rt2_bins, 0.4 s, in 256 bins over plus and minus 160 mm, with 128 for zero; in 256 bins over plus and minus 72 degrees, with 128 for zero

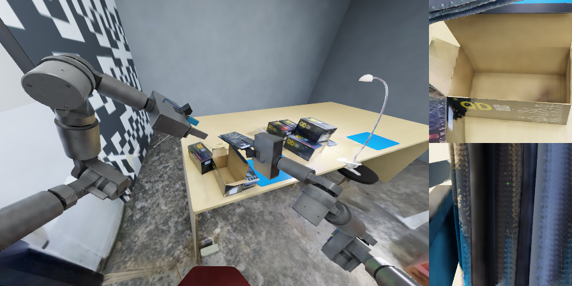R 494 -132 308, 88 41 -22, 20 9 97, 25. L 439 60 412, 45 -65 -61, -88 -44 -18, 74. Base. Camera 54 1 609, 83 0 -56, 1 -100 0

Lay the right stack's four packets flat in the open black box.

0 108 184 122 128 128 119 255 120 119 135 129 128 125 0 128 128 128
